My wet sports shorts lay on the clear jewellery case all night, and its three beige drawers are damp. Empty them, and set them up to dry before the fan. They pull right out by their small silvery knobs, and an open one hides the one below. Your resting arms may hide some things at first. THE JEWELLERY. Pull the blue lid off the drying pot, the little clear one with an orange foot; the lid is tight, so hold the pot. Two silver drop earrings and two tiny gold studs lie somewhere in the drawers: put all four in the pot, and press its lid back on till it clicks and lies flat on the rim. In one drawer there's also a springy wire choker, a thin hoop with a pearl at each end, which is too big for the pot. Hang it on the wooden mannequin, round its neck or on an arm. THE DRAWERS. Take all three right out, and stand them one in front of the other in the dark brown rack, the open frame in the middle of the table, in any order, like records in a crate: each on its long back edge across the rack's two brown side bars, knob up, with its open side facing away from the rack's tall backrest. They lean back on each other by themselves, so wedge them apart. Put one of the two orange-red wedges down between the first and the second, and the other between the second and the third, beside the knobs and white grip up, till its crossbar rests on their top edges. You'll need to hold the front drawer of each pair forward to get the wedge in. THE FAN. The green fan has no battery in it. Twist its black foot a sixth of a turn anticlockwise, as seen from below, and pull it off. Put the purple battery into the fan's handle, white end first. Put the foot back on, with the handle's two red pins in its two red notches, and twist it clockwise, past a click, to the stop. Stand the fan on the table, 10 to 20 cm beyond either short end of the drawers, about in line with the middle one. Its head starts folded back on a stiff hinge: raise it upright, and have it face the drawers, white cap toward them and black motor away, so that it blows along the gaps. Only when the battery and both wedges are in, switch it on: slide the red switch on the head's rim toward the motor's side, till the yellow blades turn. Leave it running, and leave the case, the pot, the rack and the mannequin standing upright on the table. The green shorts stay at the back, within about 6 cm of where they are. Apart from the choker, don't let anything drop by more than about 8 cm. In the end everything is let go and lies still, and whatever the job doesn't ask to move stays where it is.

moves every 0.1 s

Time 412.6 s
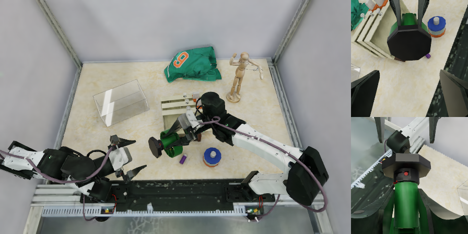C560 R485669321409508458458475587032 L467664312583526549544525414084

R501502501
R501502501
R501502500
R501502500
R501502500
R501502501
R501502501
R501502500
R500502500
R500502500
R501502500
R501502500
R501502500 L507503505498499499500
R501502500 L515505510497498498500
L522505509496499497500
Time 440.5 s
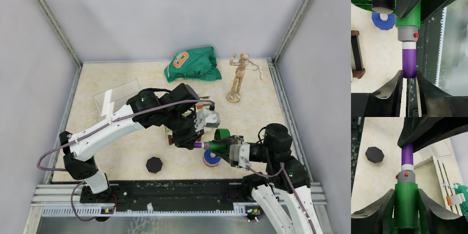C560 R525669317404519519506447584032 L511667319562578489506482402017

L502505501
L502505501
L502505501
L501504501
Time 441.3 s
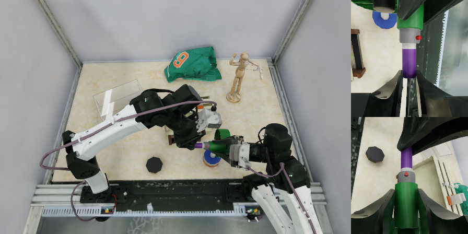C560 R525669317404519519507447585032 L511669319560579490507483402017

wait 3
L501499500
L502499500
L503500500
L505500500
L508500501
L511501501
L513502501
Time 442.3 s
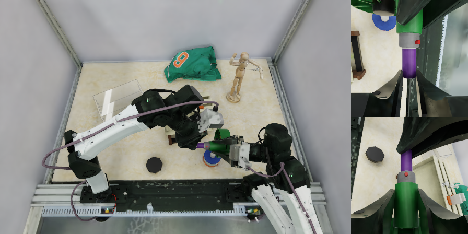C560 R525669317404519519507447585032 L513669319560579490507483402017

L512502501
L511501501
L510501501
L508501501
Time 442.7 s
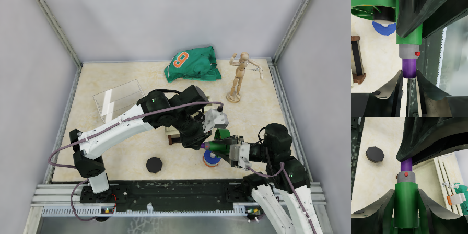C560 R525669317404519519506447585032 L516669319560579490506483402017

L508501501
L510502501
L511502501
L510502501
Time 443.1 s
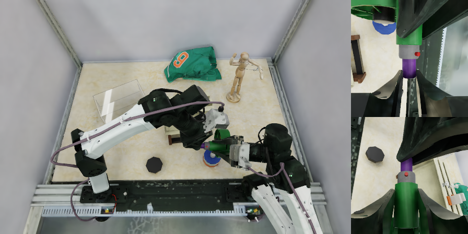C560 R525669317404519519506447585032 L516669319559580490507483402017

L510502501
L510502501
L510502501
L510502501
L510502501
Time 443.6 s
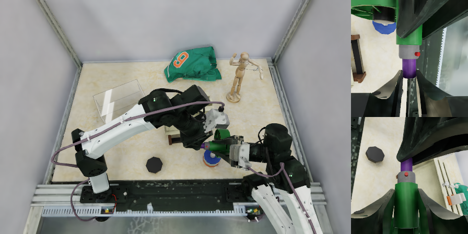C560 R525669317404519519506447585032 L516669319559580490507483402017

L510502501
L510502501
L507501501
L504501501
L503501501
L503501501
L504501501
L504501501
L504501501
L503501501500500498517
L503501501500500498517
R500498500 L503500501500500498516
L497499499
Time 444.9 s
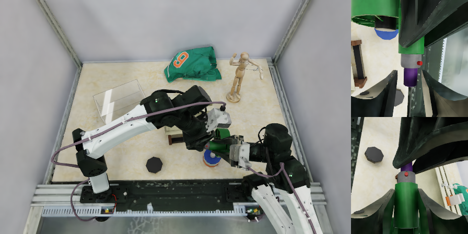C560 R525669317404519519507446584032 L519670320562578491507484402033

L494499497
L492500497
L493500497
L493500497
L493500497
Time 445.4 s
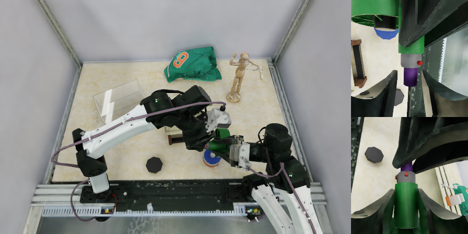C560 R525669317404519519507446584032 L519670320561579491507483402033

L494499498
L496498498
L498497499
L499497499
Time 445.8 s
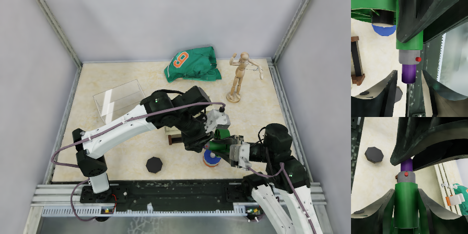C560 R525669317404519519506446584032 L517670319560580490507482402033

L500496500
L500496501
L500496501
L501497501
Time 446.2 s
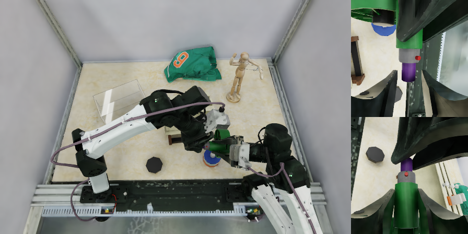C560 R525669317404519519506447585032 L517670319560579490507482402033

L501497500
L501498500
L501498501
L501498501
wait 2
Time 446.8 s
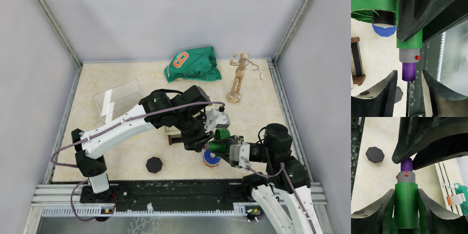C560 R525669317404519519506447585032 L517669319561579490506483402033

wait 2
L489500500
L479498500
L467498498500499501500
L461499498
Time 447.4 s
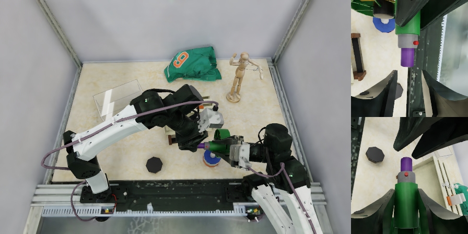C560 R525669317404519519506447585032 L512666319562578491506484402033

L461511500492487508511
L463524501484476513511
L464539504478464519517
L464548506475456523510
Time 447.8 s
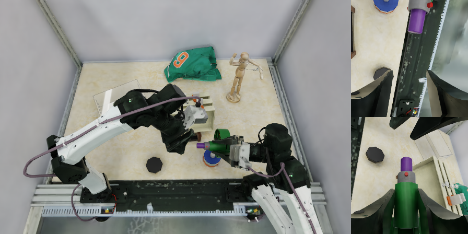C560 R525669317404519519506447585032 L500670319558582493527474407049

L463549507479452524516
L463546509483450524510
L464545509488448522515
L465544511491447521509
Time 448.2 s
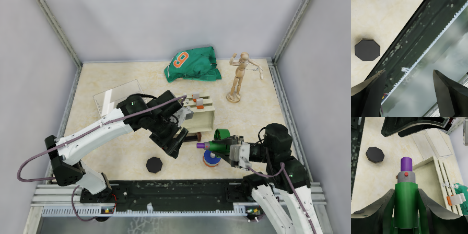C560 R525669317404519519506447585032 L490682320541591499568469433067

L468545510493446519514
L473545511495446517509
L477546510496446515511
L480547510496447512506
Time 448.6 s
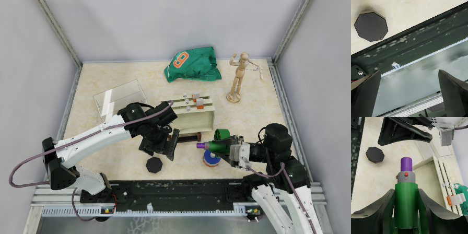C560 R525669317404519519506447585032 L482693320524597506594478474082

L480549511496448511500
L479551511495449509500
L477555512493451510500
L474558511491454511500
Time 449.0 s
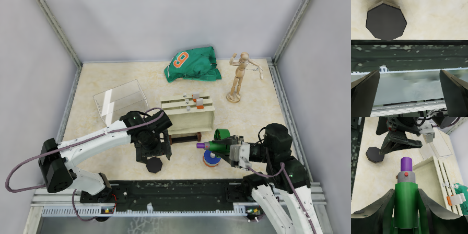C560 R525669317404519519506447585032 L476707320513599506597486519083

L474555510491462512500
L474551507491470513500
L482537504493481511500
L487527501495488509500
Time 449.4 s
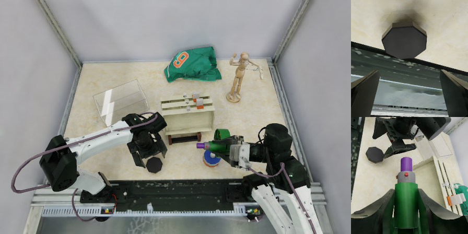C560 R525669317404519519506447585032 L470718323505600501589495545083

L491517499497493507500
L491515498498495506500
L489515497498496507500
L489515497497497507500
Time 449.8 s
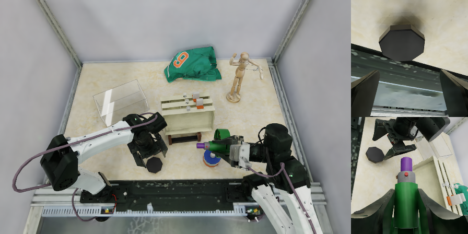C560 R525669317404519519506447585032 L471719323505600501588495548083

L490513497497498506500
L492509499498499505500
L494504500500499503500
L497501501
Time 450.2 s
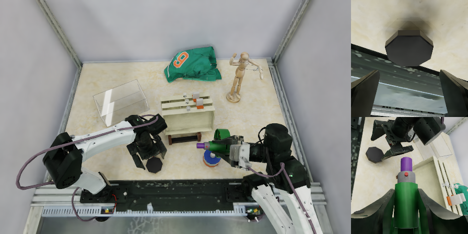C560 R525669317404519519506447585032 L469722323501600498587500550083

L498500501
hold
hold
hold
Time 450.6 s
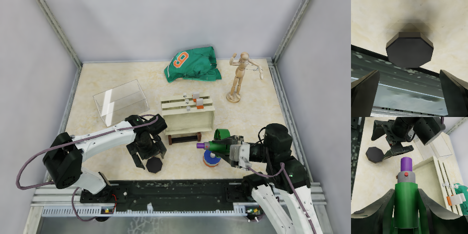C560 R525669317404519519506447585032 L469722323500600499587500550083

hold
L499508499
L499515499
L500515500
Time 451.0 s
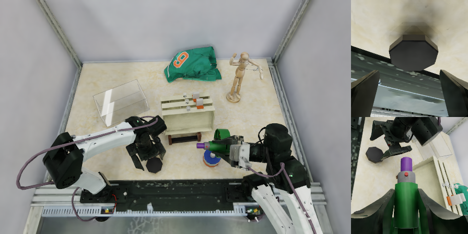C560 R525669317404519519506447585032 L467724322499600498587502550083

L504515504
L508514507502500497500
L508514507502500497500
L506512506502500497500
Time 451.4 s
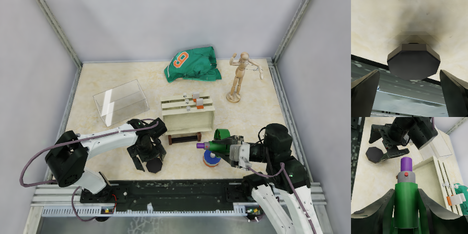C560 R525669317404519519506447585032 L468728322499600498587502550083

L505510505
L504510503501500499500
L502510502
L502510502
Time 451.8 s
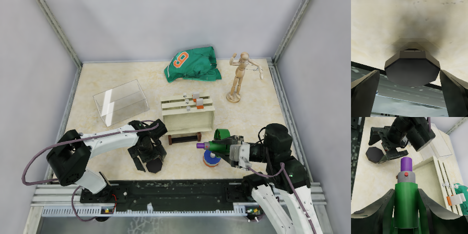C560 R525669317404519519506447585032 L468731323499600499586501550083

L502508501
L502505502
L503502503
L503502503
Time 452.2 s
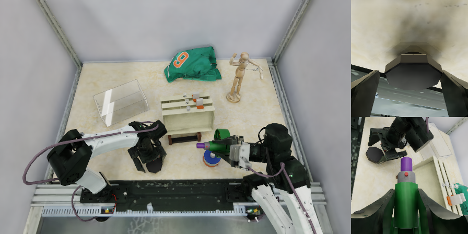C560 R525669317404519519506447585032 L468732322500600499586501550083

L503502502
L503501502
L502501502
hold
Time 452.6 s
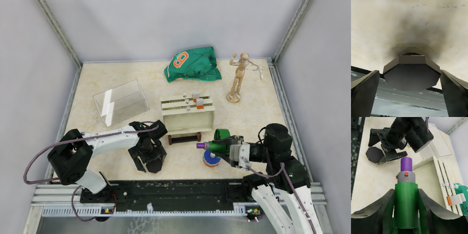C560 R525669317404519519506447585032 L468732323500600499586500550083

hold
L501500500500500500460
L500500500499500500460
L500500500499500500460
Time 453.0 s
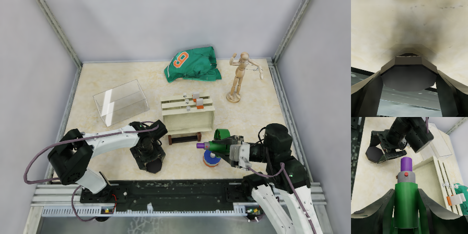C560 R525669317404519519506447585032 L468733323500600499586500550070

L500500500499501500460
L500500500499501500460
L500500500499500500460
hold
